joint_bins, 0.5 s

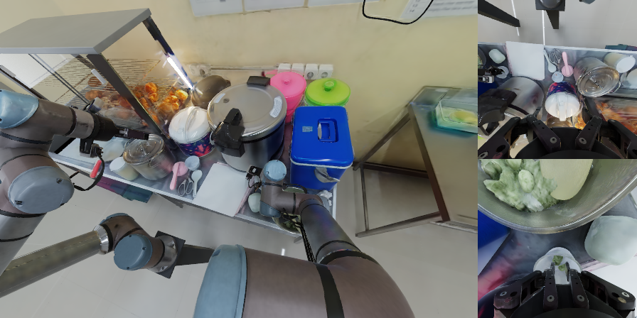R joints 96 -78 133 -158 -80 -40, 457 -81 45, 23 20 -95, -73 68 -3, 25. L joints 73 -127 112 -103 -81 -16, 372 378 432, 50 2 -87, -3 100 0, 88. Camera 122 -164 847, 47 27 -84, 29 -95 -14

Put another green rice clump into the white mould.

127 115 129 139 127 127 92 128 128 128 128 128 128 255
